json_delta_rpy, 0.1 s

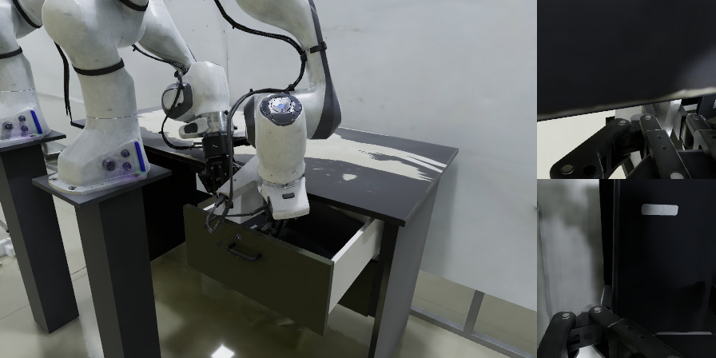R 109 -655 228, 29 16 -94, 96 -1 30, 86. L 113 -490 269, -24 -35 -91, 9 -94 34, 20. Camera -475 -1017 665, 76 52 -39, 57 -82 3

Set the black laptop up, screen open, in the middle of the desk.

{"right": {"position": {"x": 0.5, "y": -0.3, "z": 2.1}}, "left": {"grip": 0.00}}
